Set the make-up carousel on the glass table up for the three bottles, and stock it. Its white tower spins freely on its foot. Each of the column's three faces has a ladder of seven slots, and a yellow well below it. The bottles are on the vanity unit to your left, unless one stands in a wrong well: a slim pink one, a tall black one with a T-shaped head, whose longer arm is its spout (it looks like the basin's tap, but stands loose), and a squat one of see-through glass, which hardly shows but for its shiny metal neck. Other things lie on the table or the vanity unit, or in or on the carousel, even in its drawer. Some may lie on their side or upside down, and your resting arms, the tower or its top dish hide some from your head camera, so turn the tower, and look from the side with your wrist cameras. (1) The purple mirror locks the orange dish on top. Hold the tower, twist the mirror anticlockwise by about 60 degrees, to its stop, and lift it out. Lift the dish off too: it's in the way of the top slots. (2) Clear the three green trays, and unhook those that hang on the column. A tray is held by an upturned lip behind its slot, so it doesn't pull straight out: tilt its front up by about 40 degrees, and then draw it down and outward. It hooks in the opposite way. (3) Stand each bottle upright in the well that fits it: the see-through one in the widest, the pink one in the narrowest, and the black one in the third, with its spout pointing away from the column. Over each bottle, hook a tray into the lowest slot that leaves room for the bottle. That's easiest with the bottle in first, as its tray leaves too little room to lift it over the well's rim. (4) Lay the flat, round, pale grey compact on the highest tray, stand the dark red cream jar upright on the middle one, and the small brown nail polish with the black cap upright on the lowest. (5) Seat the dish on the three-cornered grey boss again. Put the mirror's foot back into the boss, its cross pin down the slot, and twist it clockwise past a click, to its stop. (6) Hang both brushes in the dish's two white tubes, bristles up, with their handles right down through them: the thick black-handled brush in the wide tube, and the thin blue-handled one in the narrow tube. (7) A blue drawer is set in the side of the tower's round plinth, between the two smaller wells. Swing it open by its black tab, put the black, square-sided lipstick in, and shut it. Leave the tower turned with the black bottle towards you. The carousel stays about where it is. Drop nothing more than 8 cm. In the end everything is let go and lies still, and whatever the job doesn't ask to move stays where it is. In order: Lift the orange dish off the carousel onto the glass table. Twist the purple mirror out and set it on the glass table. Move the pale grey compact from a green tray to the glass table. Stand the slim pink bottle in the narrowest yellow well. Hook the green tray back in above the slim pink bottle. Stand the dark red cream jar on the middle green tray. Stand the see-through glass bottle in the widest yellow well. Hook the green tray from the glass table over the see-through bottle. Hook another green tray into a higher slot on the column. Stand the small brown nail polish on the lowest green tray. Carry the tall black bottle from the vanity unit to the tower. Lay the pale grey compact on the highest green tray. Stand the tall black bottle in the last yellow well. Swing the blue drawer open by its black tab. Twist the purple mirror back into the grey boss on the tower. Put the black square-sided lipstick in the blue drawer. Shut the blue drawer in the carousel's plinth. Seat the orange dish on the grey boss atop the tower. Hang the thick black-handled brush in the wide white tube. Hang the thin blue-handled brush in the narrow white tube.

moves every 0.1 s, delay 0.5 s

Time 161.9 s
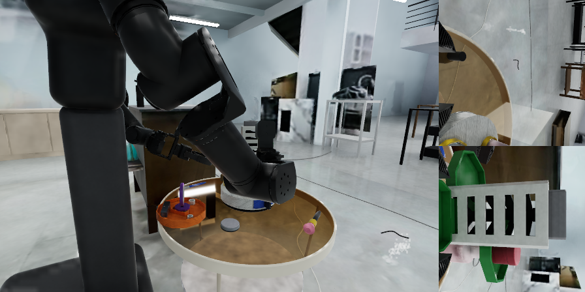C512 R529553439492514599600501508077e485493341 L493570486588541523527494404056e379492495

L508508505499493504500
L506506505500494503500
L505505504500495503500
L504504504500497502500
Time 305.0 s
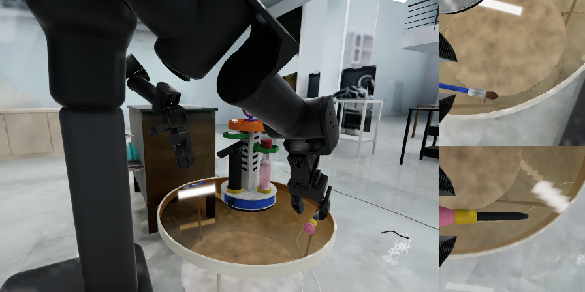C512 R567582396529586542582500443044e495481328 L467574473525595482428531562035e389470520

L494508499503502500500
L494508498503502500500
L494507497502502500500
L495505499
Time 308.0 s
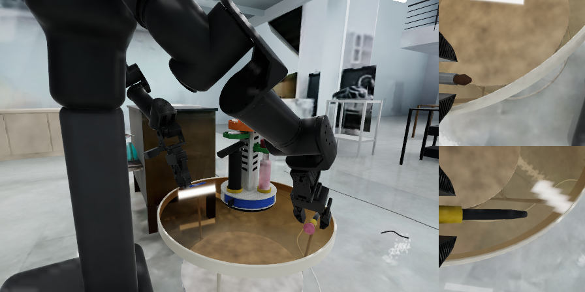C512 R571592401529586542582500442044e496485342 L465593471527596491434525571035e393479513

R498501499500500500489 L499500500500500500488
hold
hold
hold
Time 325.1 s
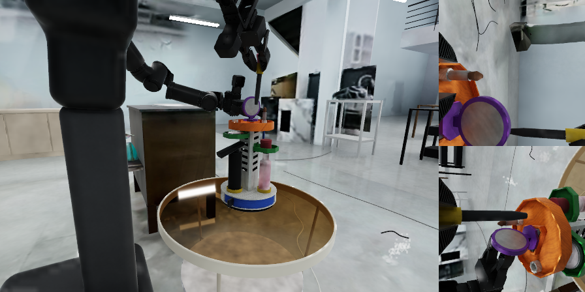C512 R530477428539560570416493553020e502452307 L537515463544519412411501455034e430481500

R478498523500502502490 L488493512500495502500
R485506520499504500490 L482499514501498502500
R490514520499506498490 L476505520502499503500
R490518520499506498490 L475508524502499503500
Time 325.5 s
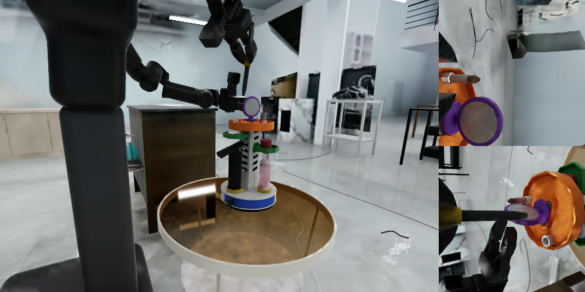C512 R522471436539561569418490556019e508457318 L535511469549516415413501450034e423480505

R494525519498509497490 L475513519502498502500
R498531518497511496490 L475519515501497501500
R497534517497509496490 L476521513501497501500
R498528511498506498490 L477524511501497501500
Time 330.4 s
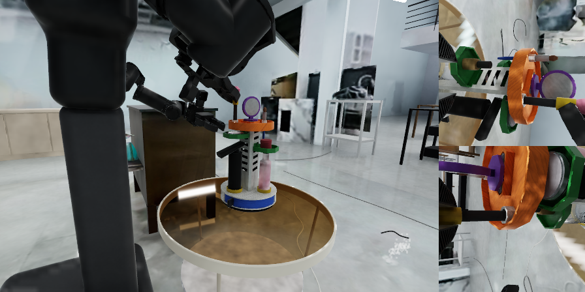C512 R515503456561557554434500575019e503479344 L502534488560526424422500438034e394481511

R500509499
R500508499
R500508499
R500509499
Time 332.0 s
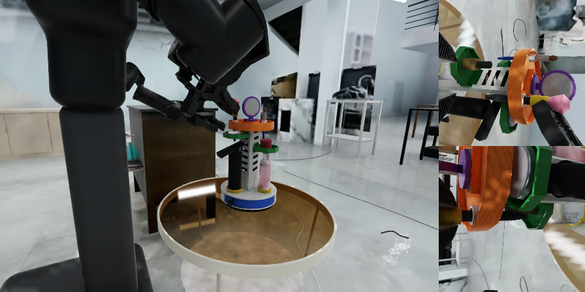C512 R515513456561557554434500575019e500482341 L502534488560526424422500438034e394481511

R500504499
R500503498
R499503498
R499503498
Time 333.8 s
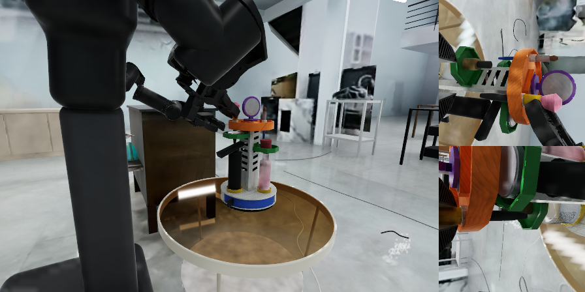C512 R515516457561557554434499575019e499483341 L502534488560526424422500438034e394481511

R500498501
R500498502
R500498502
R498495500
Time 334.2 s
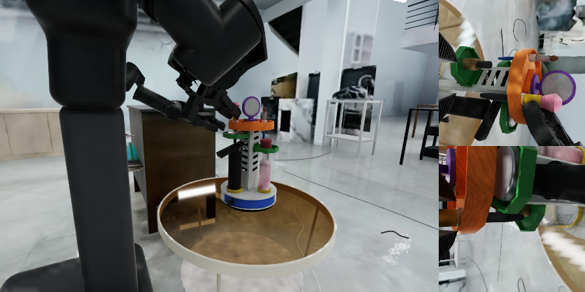C512 R515517456561558554434500575032e499483341 L502534488560526424422500438034e394481511

R495493498
R488486492
R482482486
R476477482
R474474480
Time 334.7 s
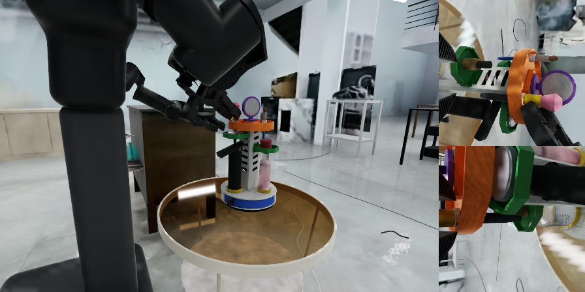C512 R515518456561558553434500576034e499483340 L502534488560526424422500438034e394481511

R474473480
R475474481
R485484489
R494493498
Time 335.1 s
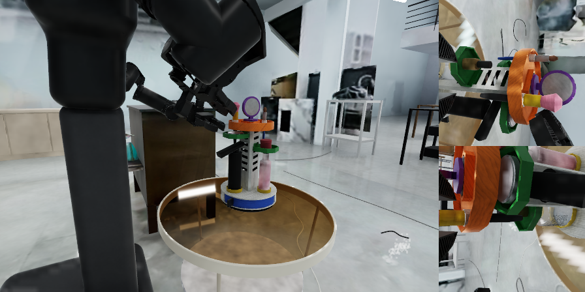C512 R510513451562558553435501576034e498483338 L502534488560526424422500438034e394481511

R500497500
R500497501
R500497501
R500497501
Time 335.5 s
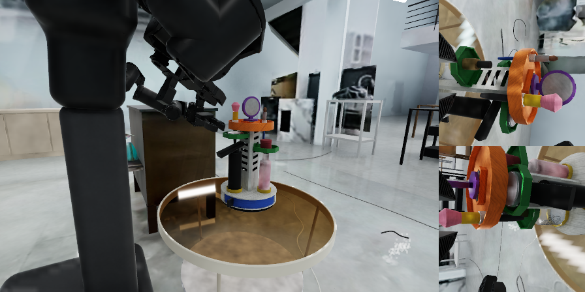C512 R501504443561558553434500575034e498482334 L502534488560526424422500438034e394481511

R500498501
R500498501
R500498501
R500498501
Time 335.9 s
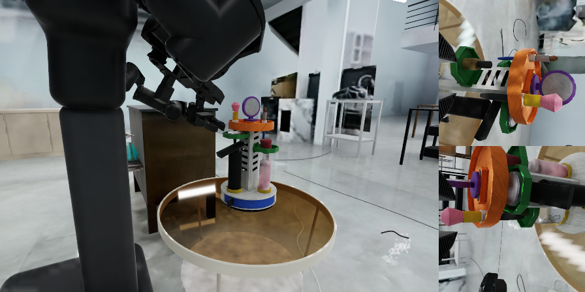C512 R500504442561558553434500575034e497482334 L502534488560526424422500438034e394481511

R500498501
R500498501
hold
hold
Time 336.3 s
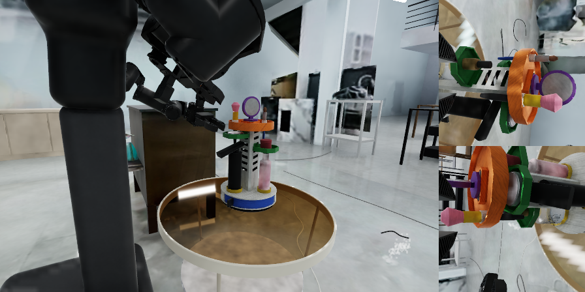C512 R500504442561558553434500575034e497482334 L502534488560526424422500438034e394481511

hold
hold
hold
hold
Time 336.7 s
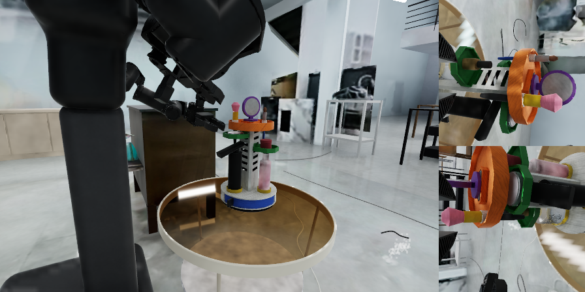C512 R500503443561558553434500575034e497482334 L502534488560526424422500438034e394481511

done
